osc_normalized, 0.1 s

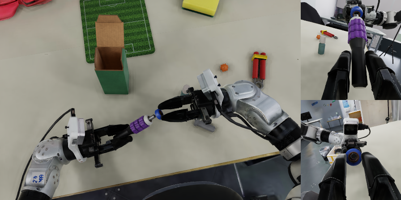R 262 -34 149, -2 100 5, 97 3 -23, 21. L 248 56 100, 6 -99 13, -97 -3 24, 16. Camera 103 28 672, 34 -7 -94, -20 -98 0

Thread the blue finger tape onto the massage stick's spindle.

[-0.001, 0.014, -0.009, 0.000, 0.000, 0.000, 1.00, 0.000, 0.000, 0.000, 0.000, 0.000, 0.000, 1.00]
